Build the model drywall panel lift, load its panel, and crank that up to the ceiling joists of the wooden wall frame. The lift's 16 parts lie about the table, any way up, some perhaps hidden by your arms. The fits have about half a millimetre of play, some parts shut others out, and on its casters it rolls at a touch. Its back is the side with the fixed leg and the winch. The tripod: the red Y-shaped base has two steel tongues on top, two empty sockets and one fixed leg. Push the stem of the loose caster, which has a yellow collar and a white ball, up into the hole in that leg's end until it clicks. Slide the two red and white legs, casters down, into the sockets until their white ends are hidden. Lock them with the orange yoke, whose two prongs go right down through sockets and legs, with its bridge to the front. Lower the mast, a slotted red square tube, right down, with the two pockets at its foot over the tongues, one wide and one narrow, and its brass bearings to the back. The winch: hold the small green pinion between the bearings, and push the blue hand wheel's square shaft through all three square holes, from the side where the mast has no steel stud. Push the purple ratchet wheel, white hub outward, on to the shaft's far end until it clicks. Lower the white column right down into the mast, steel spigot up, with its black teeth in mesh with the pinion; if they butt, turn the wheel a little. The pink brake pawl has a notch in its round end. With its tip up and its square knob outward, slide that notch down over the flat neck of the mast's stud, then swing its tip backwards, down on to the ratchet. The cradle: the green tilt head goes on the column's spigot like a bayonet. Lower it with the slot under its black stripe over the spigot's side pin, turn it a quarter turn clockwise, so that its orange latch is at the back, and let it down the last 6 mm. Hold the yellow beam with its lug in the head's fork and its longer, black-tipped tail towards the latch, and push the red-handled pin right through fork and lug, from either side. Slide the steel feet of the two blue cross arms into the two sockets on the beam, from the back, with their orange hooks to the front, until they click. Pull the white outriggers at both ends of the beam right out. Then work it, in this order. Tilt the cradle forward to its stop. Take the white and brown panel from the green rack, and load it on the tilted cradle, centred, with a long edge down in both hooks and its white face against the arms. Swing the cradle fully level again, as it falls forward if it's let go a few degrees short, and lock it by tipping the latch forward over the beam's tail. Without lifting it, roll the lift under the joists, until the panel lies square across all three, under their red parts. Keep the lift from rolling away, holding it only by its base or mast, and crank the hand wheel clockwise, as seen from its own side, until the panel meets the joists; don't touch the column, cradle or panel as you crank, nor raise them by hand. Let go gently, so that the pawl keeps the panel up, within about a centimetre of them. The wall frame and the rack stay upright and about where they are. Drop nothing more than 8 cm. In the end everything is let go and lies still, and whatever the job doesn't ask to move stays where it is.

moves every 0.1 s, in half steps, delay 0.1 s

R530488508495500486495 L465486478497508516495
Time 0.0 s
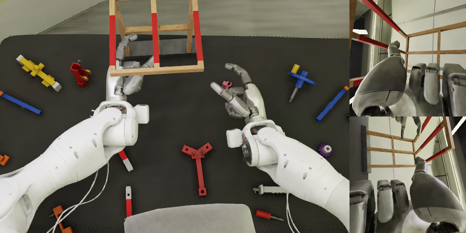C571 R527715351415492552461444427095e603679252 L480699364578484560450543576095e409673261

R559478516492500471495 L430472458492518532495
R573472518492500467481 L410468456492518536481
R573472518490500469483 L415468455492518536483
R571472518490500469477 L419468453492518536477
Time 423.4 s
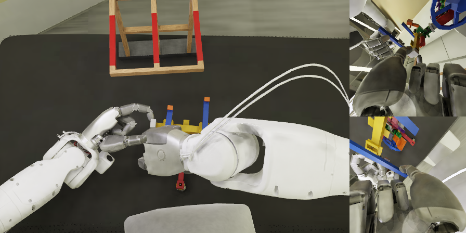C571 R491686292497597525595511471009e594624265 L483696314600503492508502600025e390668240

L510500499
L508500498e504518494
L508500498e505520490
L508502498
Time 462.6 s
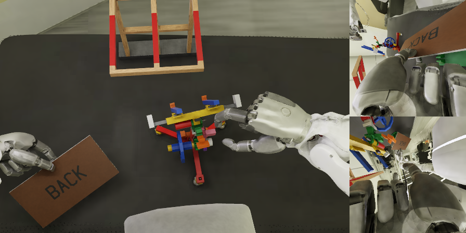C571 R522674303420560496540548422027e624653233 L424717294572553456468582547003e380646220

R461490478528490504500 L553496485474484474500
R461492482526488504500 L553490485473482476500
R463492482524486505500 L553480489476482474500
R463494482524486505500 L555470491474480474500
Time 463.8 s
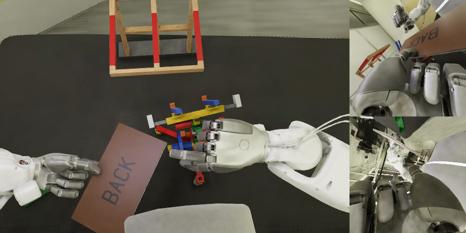C571 R499669288414551504549583474027e617658245 L457696288595474484525597494003e381642223

R474482464520486499500 L538438506486484465500
R474480464520486501500 L536436506486484465500
R485488477512492501500 L520466503493490482500
R496496496 L504494500
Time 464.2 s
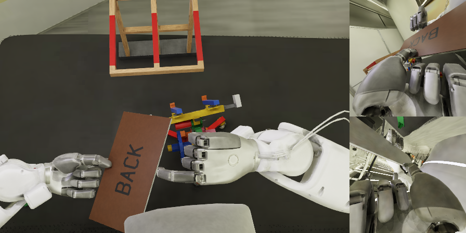C571 R494665281414551503551586491027e615658248 L464684289587451498548587489003e380643221

R500500500
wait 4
R494504502
R488508501500498498500
R486508499
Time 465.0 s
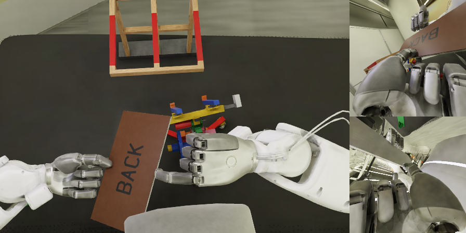C571 R493666281414551503551586492027e614658249 L465683289587451499549587490003e380644220

R488506499502498500500
R488506501
R490506499502500500500e493484512
R490506499e495480512
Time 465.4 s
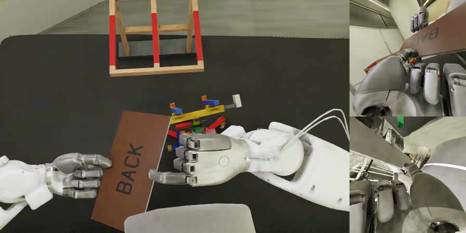C571 R491667281414551502551586493027e613659251 L465683289587451499549587490003e380644220

R492502500502498498500
R492502500
R492504500
R494504500
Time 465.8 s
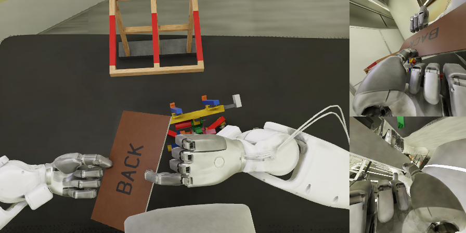C571 R489668281415552502552585494027e611656253 L465683289587451499549587490003e380644220

R494504500
R494504500
R494504500e496484508
R494504500e495482510
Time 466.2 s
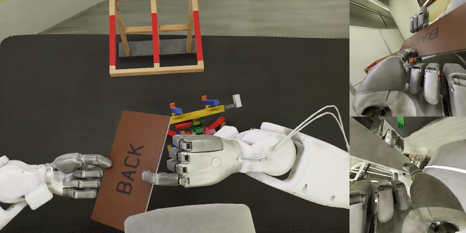C571 R487669281415552502552585495027e610656254 L465683289587451499549587490003e380644220

R494502500
R494502500
R494502500
R494504500
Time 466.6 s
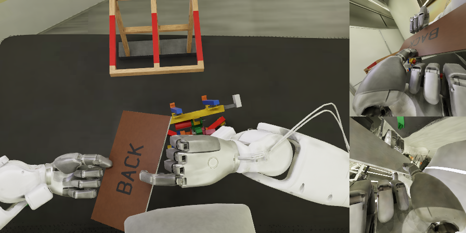C571 R486669281415552502552585495027e610654256 L465683289587451499549587490003e380644220

R494504500
R498500500502498500486e496488506
R500500500502498500486e498488504
hold
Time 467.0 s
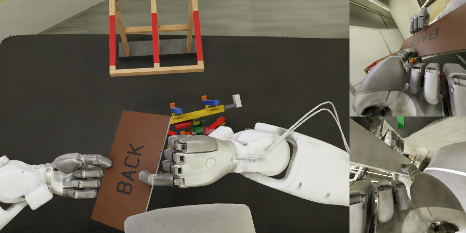C571 R485670281415552502552585496014e609653257 L465683289587451499549587490003e380644220

hold
hold
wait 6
R500500500500500500489
R500500500500500500489
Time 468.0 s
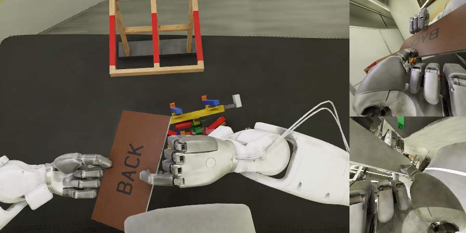C571 R485670281415552502552585496007e609653257 L465683289587451499549587490003e380644220

hold
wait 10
L500500500500500500521
L500500500500500500521
L500500500500500500511
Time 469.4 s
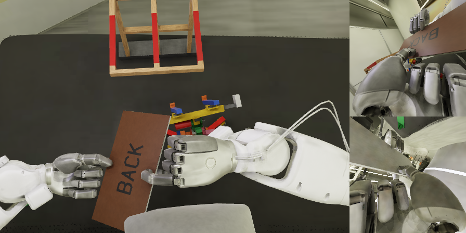C571 R485670281415552502552585496003e609653257 L465683289587451499549587490012e380644220

hold
hold
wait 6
R502496502498502500500 L482510501
R502494504496504498500 L462522502
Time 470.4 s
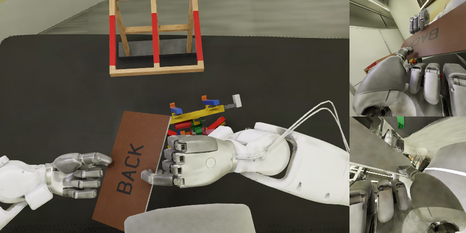C571 R485670281415552502552585495003e609653257 L464684289587450499549586490018e380644220

R509484511492508494500 L466522502500500502513
R517472515487512491500 L478516503500500502513
R527458524481520489500 L492510507502498506508
R532450532477524485500 L503506510501498510500
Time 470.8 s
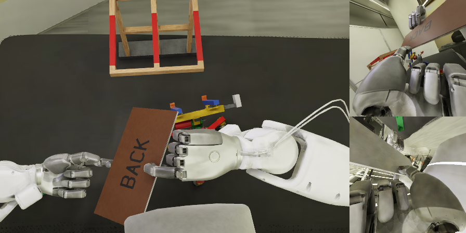C571 R487667283417556503555582487003e611651255 L458687290587451499548587490030e380644220

R536446536477526481500 L509506517503496514500
R538442536477528481500 L513508523507496518500
R540442538477528481500 L517508525509496521500
R540444540477530481500 L518508527509494521500
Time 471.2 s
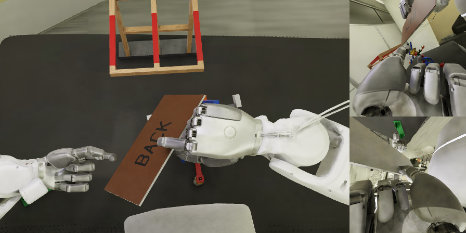C571 R496653291428569508561567457003e616642249 L460690294593463500537593494032e380642222

R535452544479532485500 L520508529511494523500
R533458548479532489500 L520510531515496525500e512458539
R531478554481534491500 L520510531517498523500e517452545
R524496560483536491500 L520508531517498523500
